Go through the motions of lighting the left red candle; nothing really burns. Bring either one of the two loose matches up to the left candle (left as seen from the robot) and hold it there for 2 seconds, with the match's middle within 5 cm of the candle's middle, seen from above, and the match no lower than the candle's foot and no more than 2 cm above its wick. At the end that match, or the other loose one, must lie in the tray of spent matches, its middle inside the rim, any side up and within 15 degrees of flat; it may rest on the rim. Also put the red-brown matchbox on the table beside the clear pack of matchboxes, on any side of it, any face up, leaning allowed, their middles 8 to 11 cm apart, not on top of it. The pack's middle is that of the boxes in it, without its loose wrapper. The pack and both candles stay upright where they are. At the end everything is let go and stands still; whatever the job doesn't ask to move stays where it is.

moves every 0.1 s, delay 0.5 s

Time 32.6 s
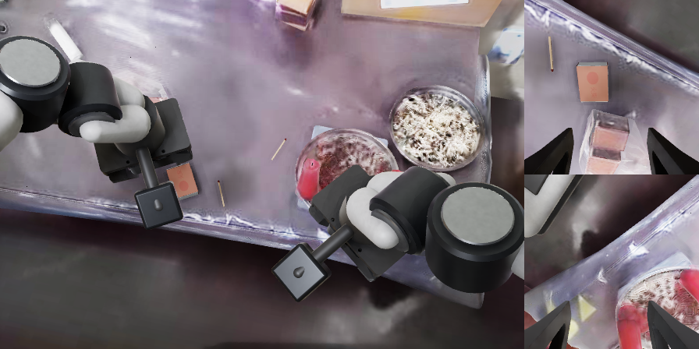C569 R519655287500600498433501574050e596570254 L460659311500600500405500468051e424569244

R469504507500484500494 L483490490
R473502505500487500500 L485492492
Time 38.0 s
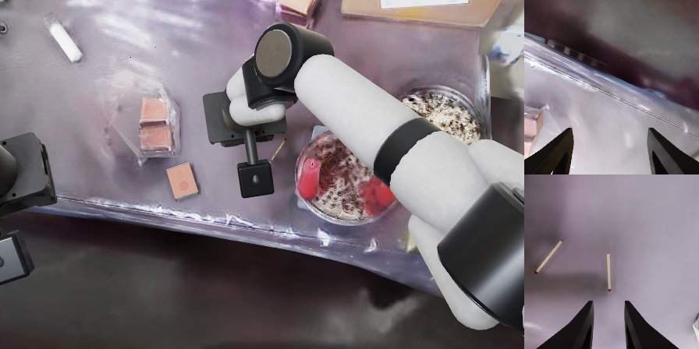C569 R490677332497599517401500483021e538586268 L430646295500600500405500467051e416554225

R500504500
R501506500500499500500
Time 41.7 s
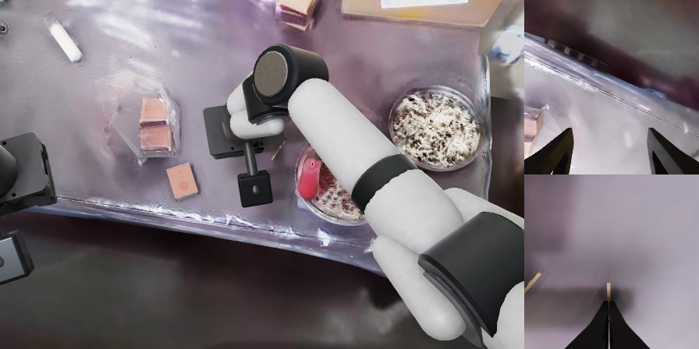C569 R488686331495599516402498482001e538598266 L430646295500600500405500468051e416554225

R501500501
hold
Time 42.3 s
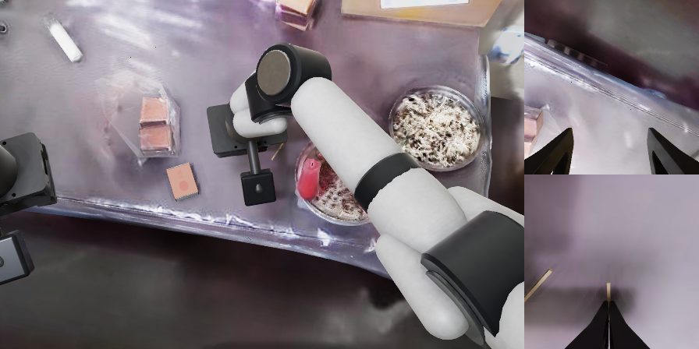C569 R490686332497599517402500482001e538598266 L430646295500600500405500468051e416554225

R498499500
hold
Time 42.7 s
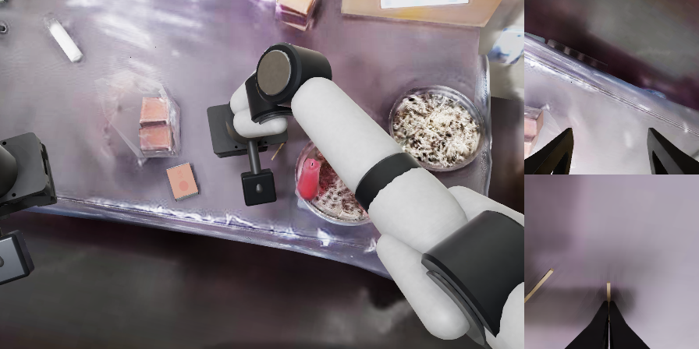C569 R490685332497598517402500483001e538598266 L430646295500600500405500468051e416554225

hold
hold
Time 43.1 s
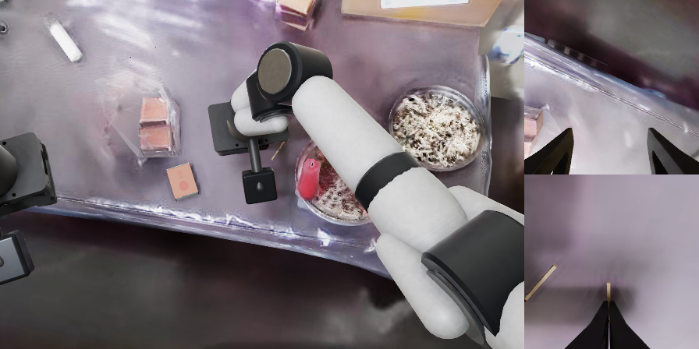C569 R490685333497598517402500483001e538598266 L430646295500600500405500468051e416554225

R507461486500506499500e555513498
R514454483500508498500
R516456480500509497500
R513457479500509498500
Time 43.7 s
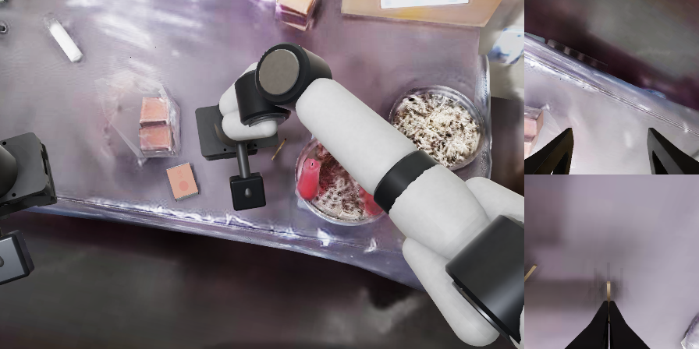C569 R486676328495598517401497485001e549601265 L430646295500600500405500468051e416554225

R535489475499516498500e546477495
R536497485500514497500
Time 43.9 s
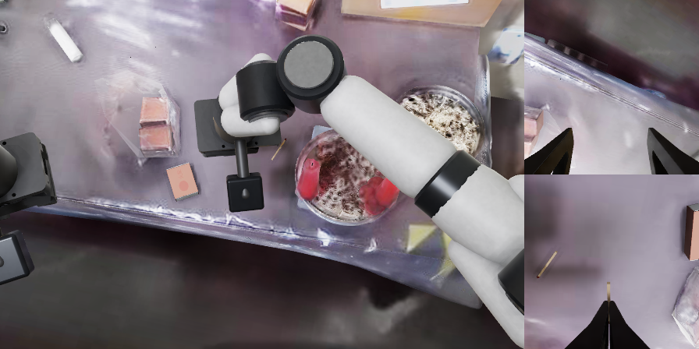C569 R488666324497598518400499492001e559603264 L430646295500600500405500468051e416554225

R528497492501513499500
R515500490499506499500e515482499
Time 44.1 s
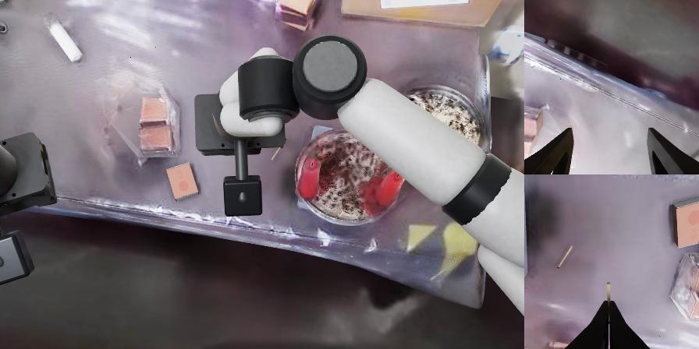C569 R490656320498598519400498499001e567602263 L430646295500600500405500468051e416554225

R512503490499504499500e512477501
R514498495500506499500
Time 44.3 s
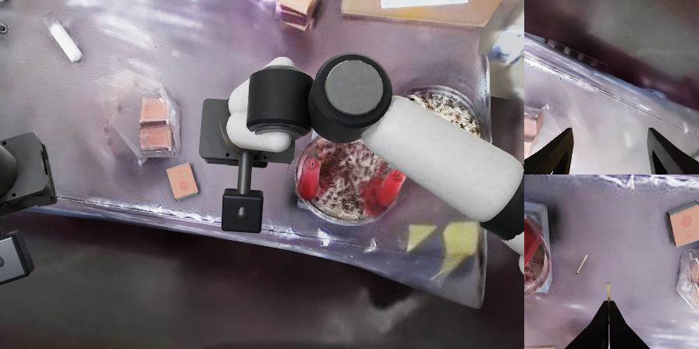C569 R495654312500599517400499510001e575600262 L430646295500600500405500468051e416554225

R515496498500507499500
R510500493499505500500e508484499
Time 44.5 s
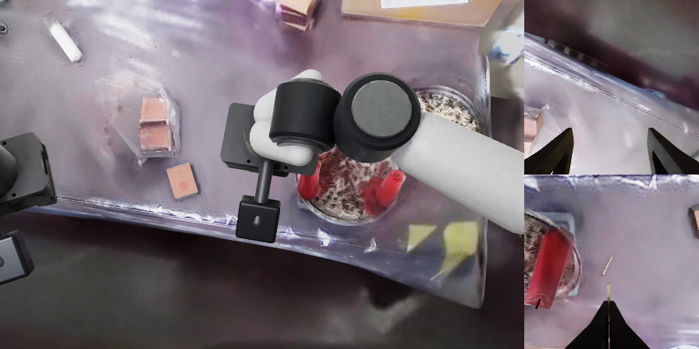C569 R500653313502598518402498518001e580598261 L430646295500600500405500468051e416554225

R509502492499504499500e507480500
R508499496
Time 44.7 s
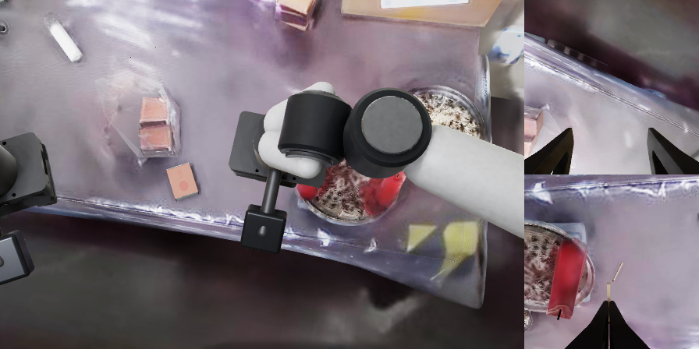C569 R502654308503599517402499522001e583595260 L430646295500600500405500468051e416554225

R506496499500503500500
R505499496
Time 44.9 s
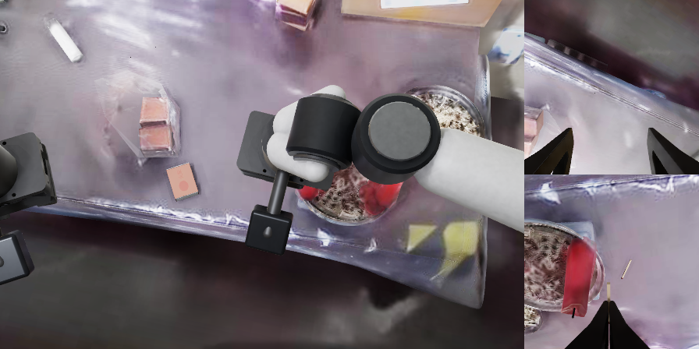C569 R505653309503598518404498527001e585592260 L430646295500600500405500468051e416554225

R506500495499502500500e503484500
R506500495499503500500e503482501
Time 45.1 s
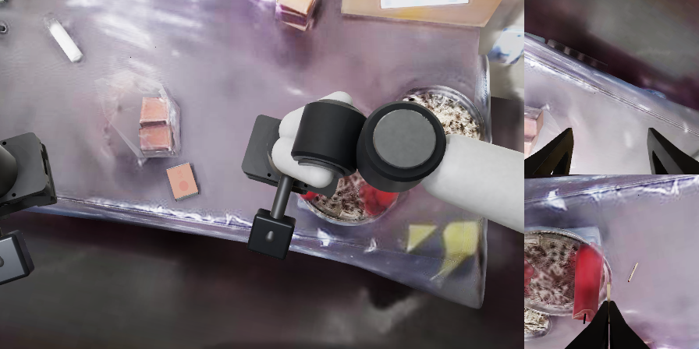C569 R507654307505599516404500530001e586589260 L430646295500600500405500468051e416554225

R505498499
R504498502
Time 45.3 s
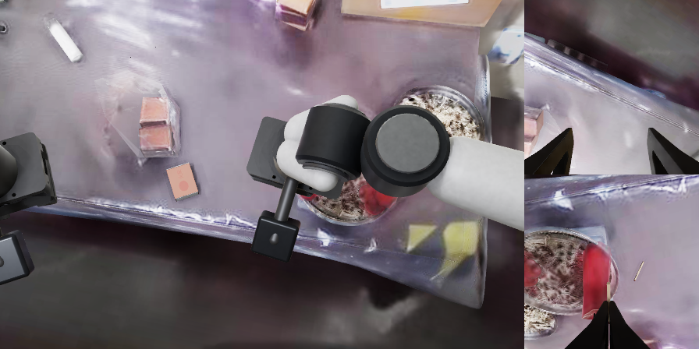C569 R507653307505598517405500531001e587588260 L430646295500600500405500468051e416554225

hold
hold
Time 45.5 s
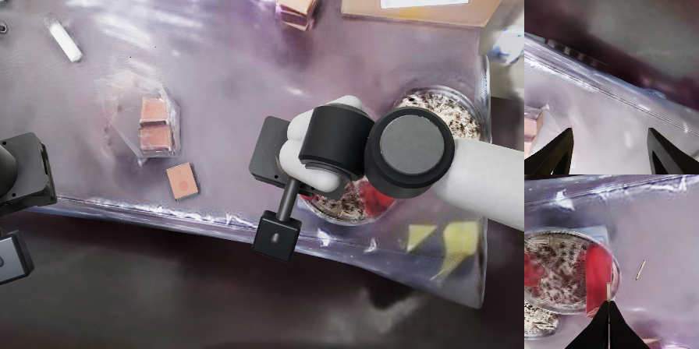C569 R508654306505599516405499532001e588586259 L430646295500600500405500468051e416554225

hold
hold
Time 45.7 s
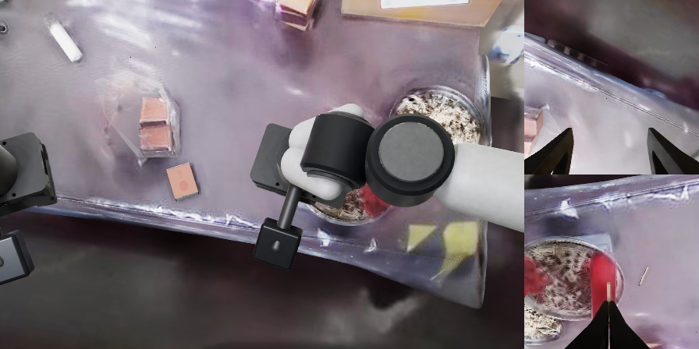C569 R509653306505598517406499534001e588584260 L430646295500600500405500468051e416554225

hold
hold
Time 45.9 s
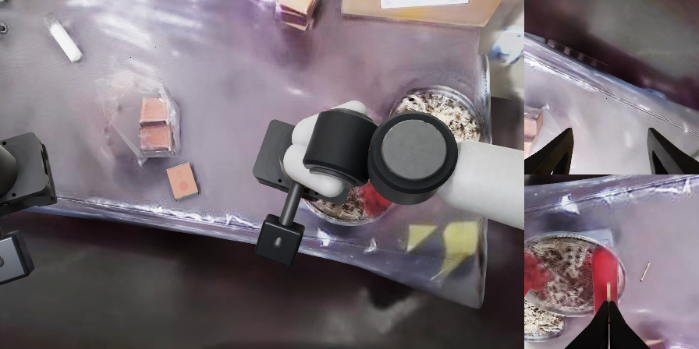C569 R509653306505598516406500534001e588583260 L430646295500600500405500468051e416554225

hold
hold
hold
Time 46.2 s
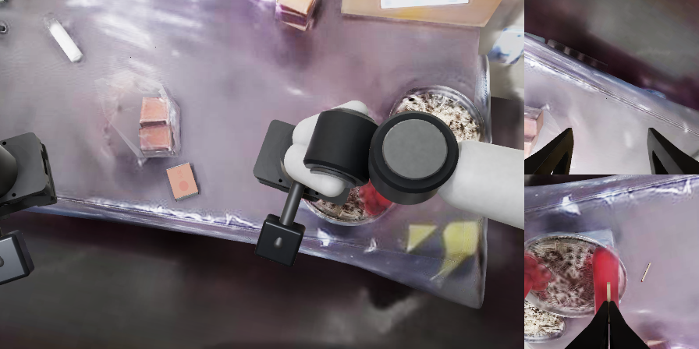C569 R509653306506599516406500534001e588583260 L430646295500600500405500468051e416554225

hold
hold
hold
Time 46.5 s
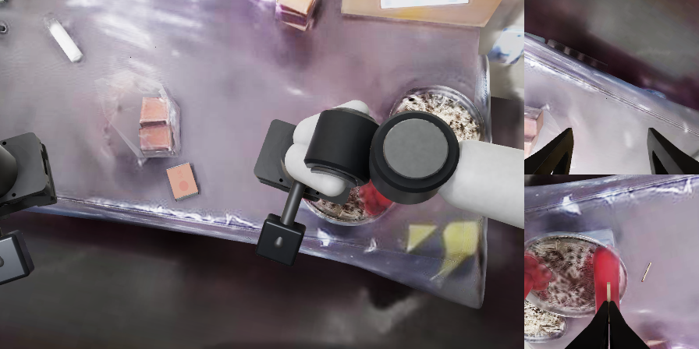C569 R509653306506599516406500534001e588583260 L430646295500600500405500468051e416554225

hold
hold
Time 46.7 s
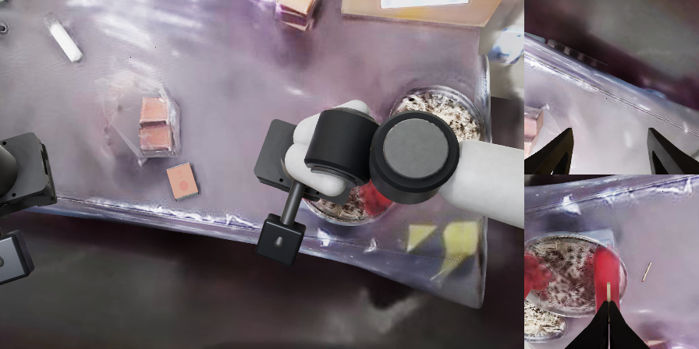C569 R509653306506599516406500534001e588583260 L430646295500600500405500468051e416554225

hold
hold
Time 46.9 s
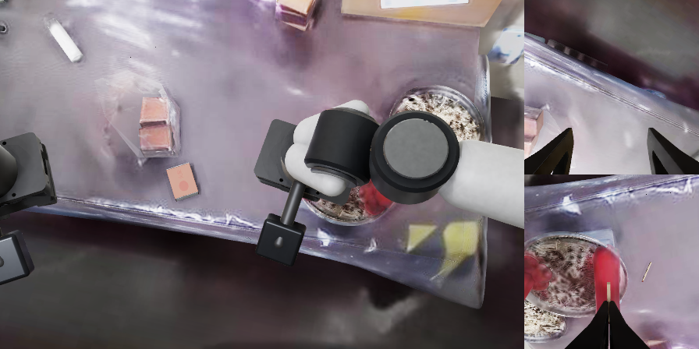C569 R509653306506599516406500534001e588583260 L430646295500600500405500468051e416554225

hold
hold
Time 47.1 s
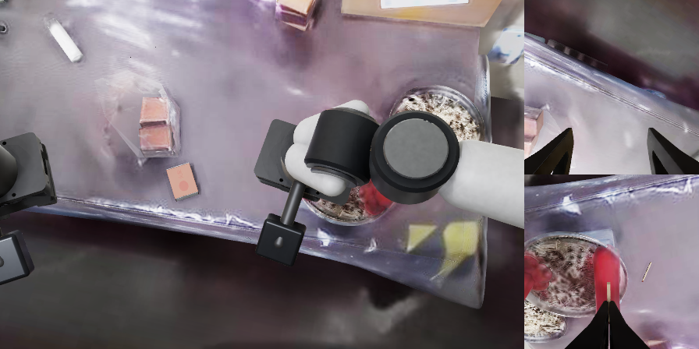C569 R509653306506599516406500534001e588583260 L430646295500600500405500468051e416554225

hold
hold
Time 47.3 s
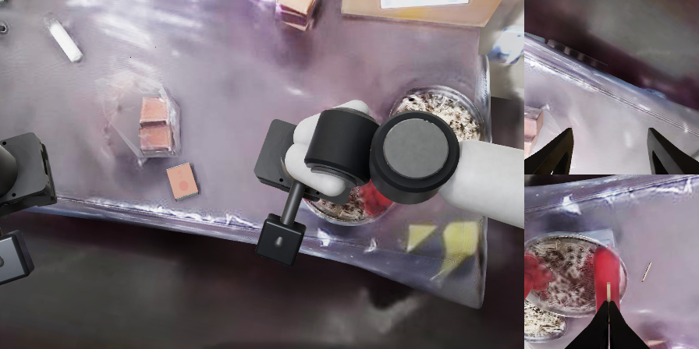C569 R509653306506599516406500534001e588583260 L430646295500600500405500468051e416554225

hold
hold
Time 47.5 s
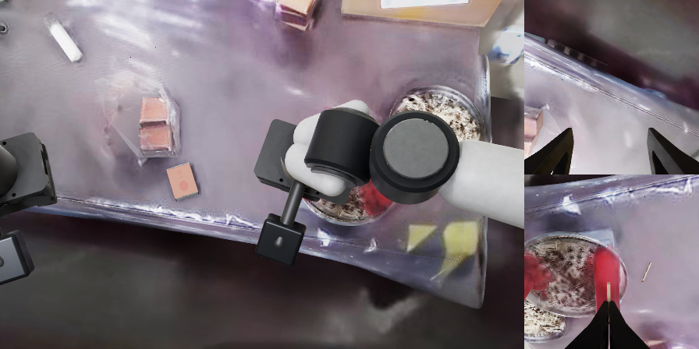C569 R509653306506599516406500534001e588583260 L430646295500600500405500468051e416554225

hold
hold
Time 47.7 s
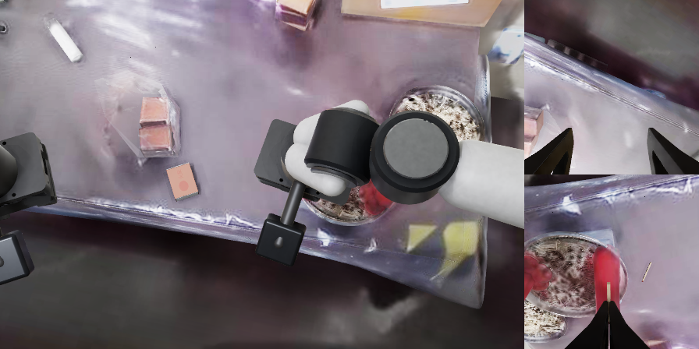C569 R509653306506599516406500534001e588583260 L430646295500600500405500468051e416554225

hold
hold
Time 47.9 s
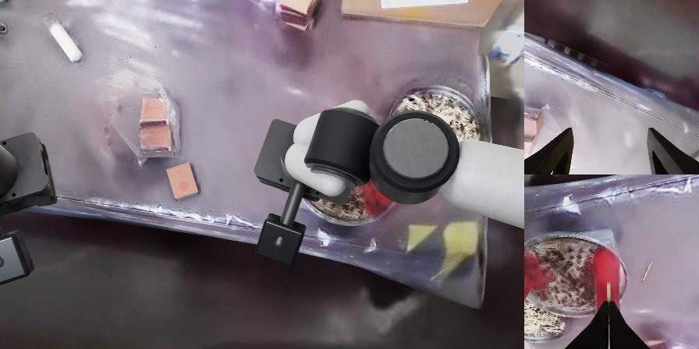C569 R509653306506599516406500534001e588583260 L430646295500600500405500468051e416554225

hold
R507492505500499500500
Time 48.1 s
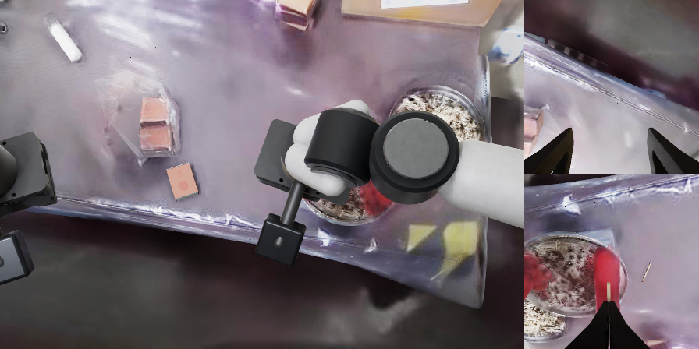C569 R509653306506599516406500534001e588583260 L430646295500600500405500468051e416554225

R515484509500498500500
R525483517501497500500
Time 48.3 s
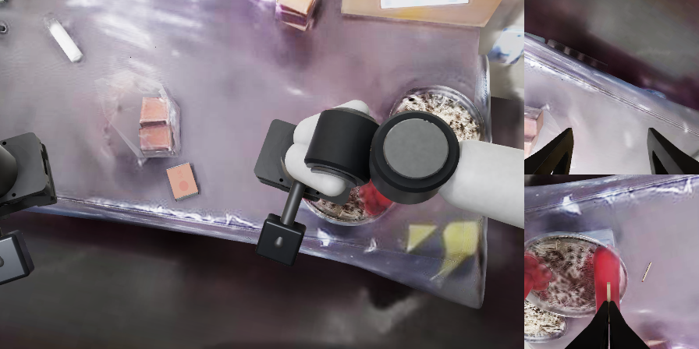C569 R509653306506599516406500534001e588583260 L430646295500600500405500468051e416554225

R529487520501496500500e512478494
R531492519500495500500e511479494
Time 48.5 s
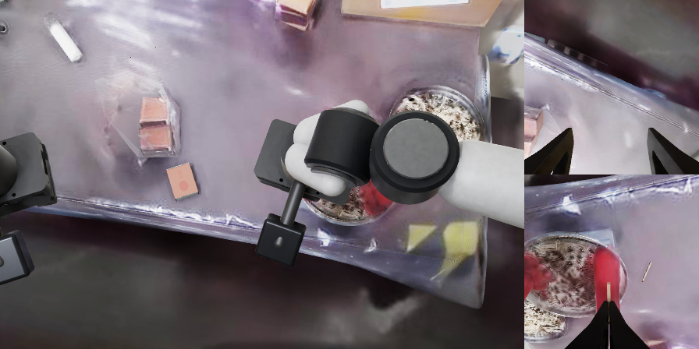C569 R509653306506599516406500534001e588583259 L430646295500600500405500468051e416554225

R533494522501495499500
R532496521501496499500
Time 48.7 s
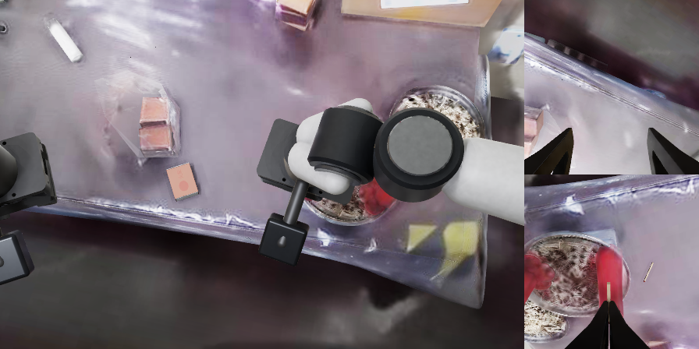C569 R512651307505599515406500533001e590581259 L430646295500600500405500468051e416554225

R532498521500496500500
R532500521500495500500
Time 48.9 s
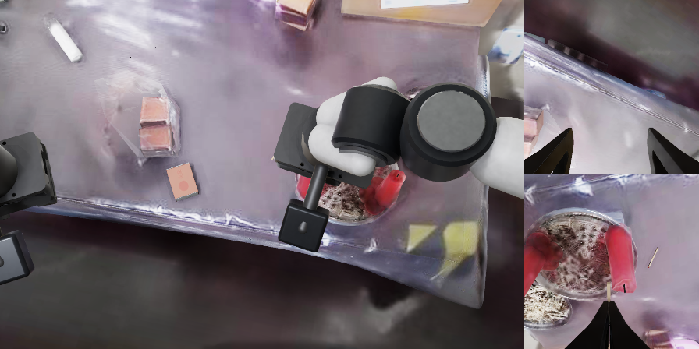C569 R517648310504599516405499530001e592577258 L430646295500600500405500468051e416554225

R533503521501496500500
R531505520501496499500
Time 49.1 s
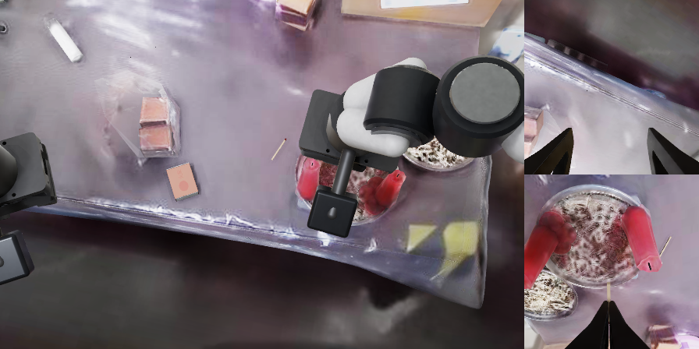C569 R523647314504599516403499526001e594574257 L430646295500600500405500468051e416554225

R530510519500496499500
R529516518500496499500
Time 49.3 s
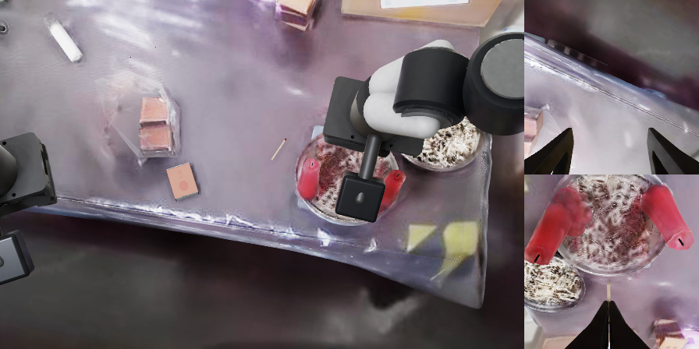C569 R529647318503599516403499523001e596573256 L430646295500600500405500468051e416554225

R526520515500496500500
R520525512499496500500
